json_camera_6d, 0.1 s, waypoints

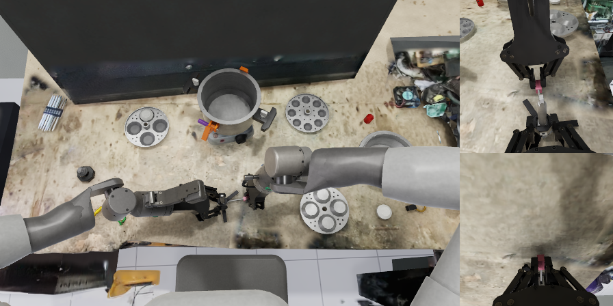R 49 115 839, -24 39 89, 15 92 -36, 9. L -20 124 832, 86 5 51, 15 93 -34, 24. Camera 849, 0 -34 -94
{"right": {"position": [0.049, 0.115, 0.839], "rotation": [0.959, -0.047, 0.278, 0.149, 0.921, -0.359], "gripper": 0.009}, "left": {"position": [-0.020, 0.124, 0.832], "rotation": [0.490, -0.371, -0.789, 0.147, 0.927, -0.344], "gripper": 0.024}}

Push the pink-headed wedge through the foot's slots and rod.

{"right": {"position": [0.045, 0.115, 0.839], "rotation": [0.955, -0.045, 0.294, 0.154, 0.921, -0.358], "gripper": 0.000}, "left": {"position": [-0.020, 0.124, 0.832], "rotation": [0.494, -0.360, -0.791, 0.145, 0.932, -0.333], "gripper": 0.000}}
